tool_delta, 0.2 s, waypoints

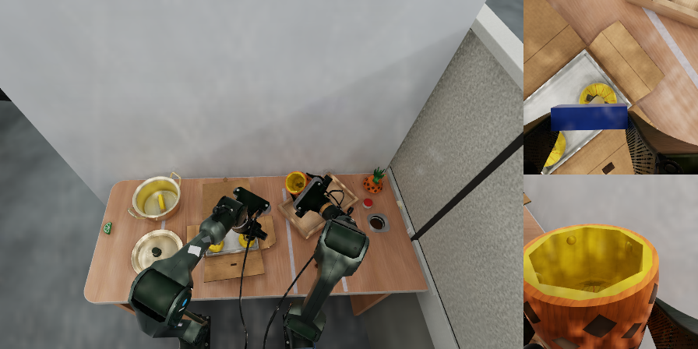R 140 897 561, -47 33 82, 60 -55 57, 82. L -49 875 393, 12 97 23, 85 2 -52, 56. Camera 1001, 0 83 56, 100 0 0

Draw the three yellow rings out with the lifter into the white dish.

R500500500500500500478 L500501499493501523484
